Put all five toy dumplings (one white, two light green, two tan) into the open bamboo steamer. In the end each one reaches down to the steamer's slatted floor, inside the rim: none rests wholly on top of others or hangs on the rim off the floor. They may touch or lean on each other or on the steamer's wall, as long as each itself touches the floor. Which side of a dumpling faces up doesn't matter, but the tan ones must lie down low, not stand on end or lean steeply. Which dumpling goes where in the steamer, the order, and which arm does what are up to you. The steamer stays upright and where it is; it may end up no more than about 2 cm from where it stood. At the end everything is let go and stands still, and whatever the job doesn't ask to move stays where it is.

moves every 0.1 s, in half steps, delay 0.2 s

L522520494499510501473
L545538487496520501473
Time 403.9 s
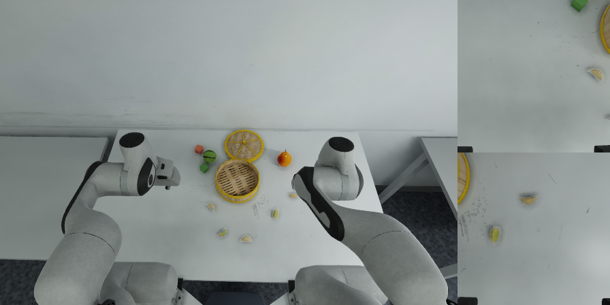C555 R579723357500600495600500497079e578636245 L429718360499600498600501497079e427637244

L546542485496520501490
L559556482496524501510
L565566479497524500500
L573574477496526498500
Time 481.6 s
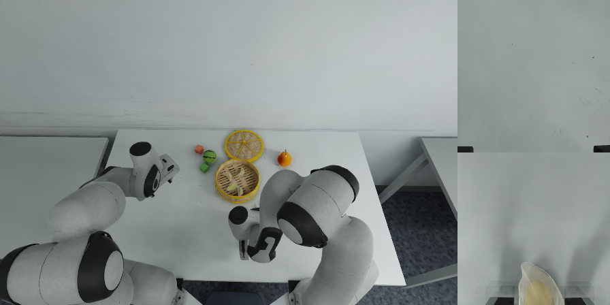C555 R514792334512599499501501600027e550642311 L427744372501600500571499571078e421630272

R503500497499500499492
R503500500500500500492
R500490500500500500492
R499480501
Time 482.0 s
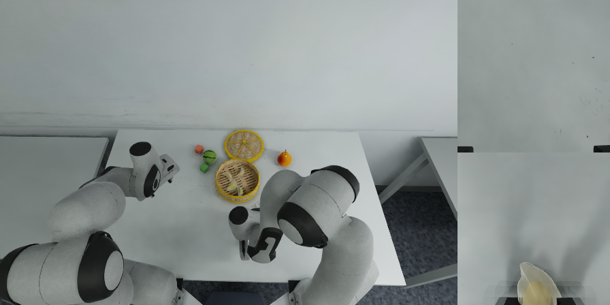C555 R514792334513599499501501600021e551642311 L427744372501600500571499571078e421630272

R499482501
R500484500
R504492502
R504496502
R504500502
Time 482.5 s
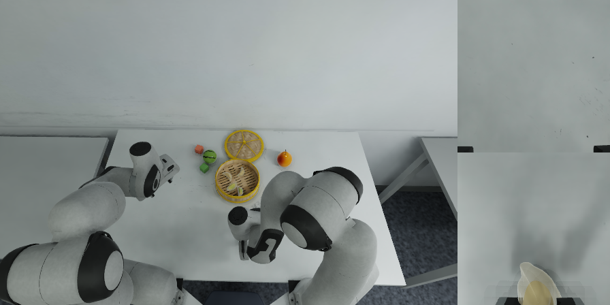C555 R513790334512599501500499600021e552640309 L427744372501600500571499571078e421630272

R504502502
R503502503
hold
hold
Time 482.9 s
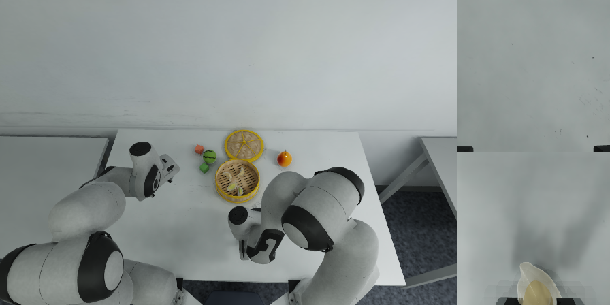C555 R514790334513599500501500600021e552640309 L427744372501600500571499571078e421630272

hold
hold
R498472513500500500506
R497444527
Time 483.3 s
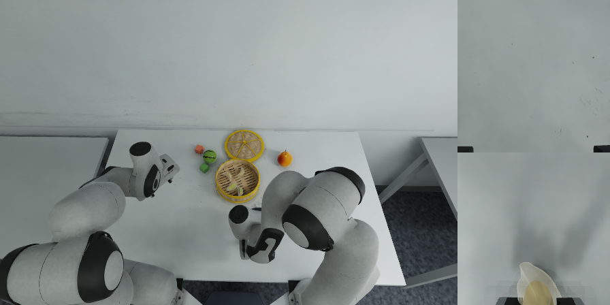C555 R514790334513599499501501600021e553640309 L427744372501600500571499571078e421630272

R495408551
R497380571504498502500
R500392586506498503500
R501412594507498505500
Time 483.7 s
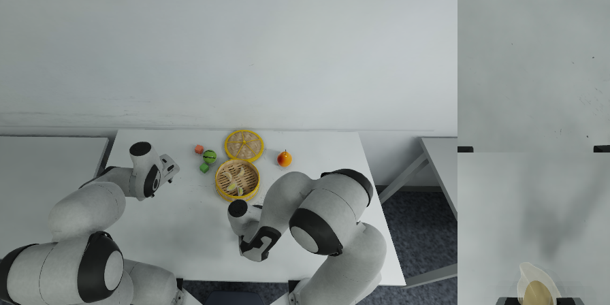C555 R514784337512599496501503600021e557637305 L427744372501600500571499571078e421630272

R501438594504500504500
R501470596
R499490600
R500502608498502504500
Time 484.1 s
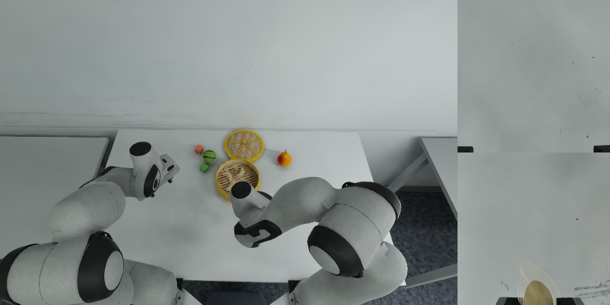C555 R515770349511599500500500600021e563632295 L427744372501600500571499571078e421630272

R499512612
R499520615
R498524617497500503500
R497524619
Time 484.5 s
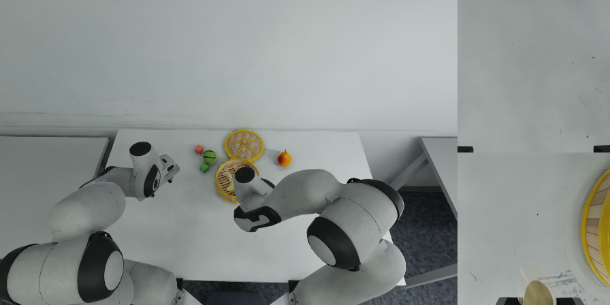C555 R517766364508600500501500600021e564634300 L427744372501600500571499571078e421630272

R498524620497500503500
R500524613
R500524613499500501500
R501522615500500503500
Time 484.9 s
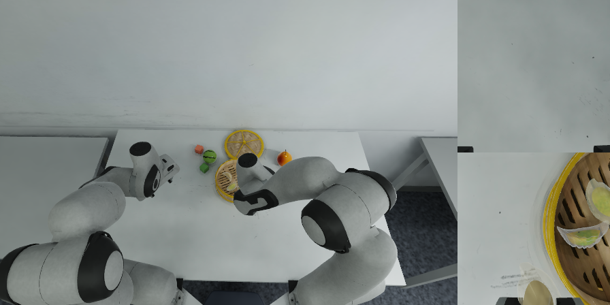C555 R518767377506600500501500600021e564636307 L427744372501600500571499571078e421630272

R499522598
R499530598500500503500
R501538599
R499538579
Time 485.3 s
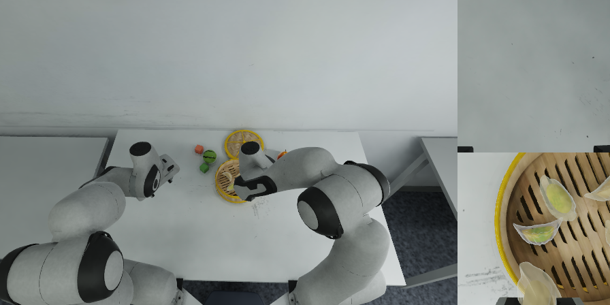C555 R520767390504600500501500600021e564640315 L427744372501600500571499571078e421630272

R498552569497500503500
R497562559
R496558549
R495560542500500503500
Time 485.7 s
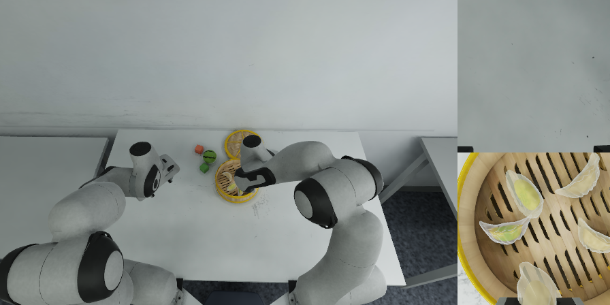C555 R520770398503600499501501600021e564644321 L427744372501600500571499571078e421630272

R494556535
R494552532
R496544531
R496540528
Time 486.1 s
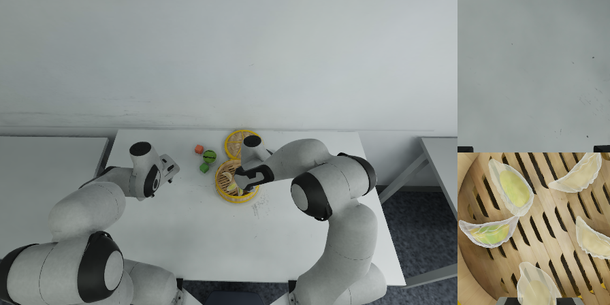C555 R520777401502600497501503600021e564648327 L427744372501600500571499571078e421630272

R496538528504498502500
R496538528
R497538527
R497538527
